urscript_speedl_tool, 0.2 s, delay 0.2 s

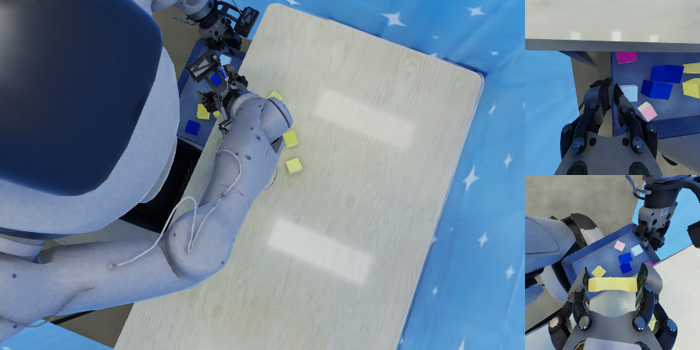R -116 1057 390, -49 64 59, 77 1 63, 85. L -83 1166 521, 44 84 -31, -39 -14 -91, 2. Camera 1103, 0 99 16, 100 0 0

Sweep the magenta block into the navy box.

speedl(in_tool([-0.005, -0.047, -0.093, -0.38, -0.01, 0.28]), a=5) # right
rq_move(161) # right
speedl(in_tool([0.000, 0.000, 0.000, 0.00, 0.00, 0.00]), a=5) # left
rq_move(255) # left
